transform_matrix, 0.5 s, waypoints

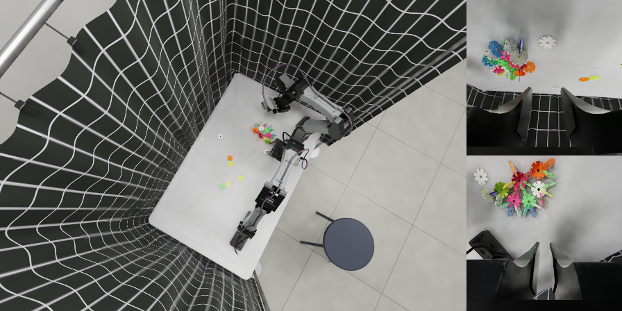R 176 -294 125, 25 45 -86, 82 -57 -6, 15. L 104 -115 105, 27 -3 -96, -7 100 -6, 44. Camera 118 252 1385, 10 -18 -98, -85 -52 1
right matrix: 0.516 0.819 0.250 0.176 0.689 -0.570 0.448 -0.294 0.510 -0.059 -0.858 0.125; gripper: 0.015
left matrix: -0.962 -0.072 0.265 0.104 -0.084 0.996 -0.034 -0.115 -0.261 -0.055 -0.964 0.105; gripper: 0.044

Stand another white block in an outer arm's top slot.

right matrix: 0.796 0.598 0.088 0.201 0.596 -0.801 0.058 -0.220 0.105 0.006 -0.994 0.175; gripper: 0.042
left matrix: -0.766 -0.642 -0.043 0.156 -0.633 0.764 -0.126 0.011 0.113 -0.069 -0.991 0.095
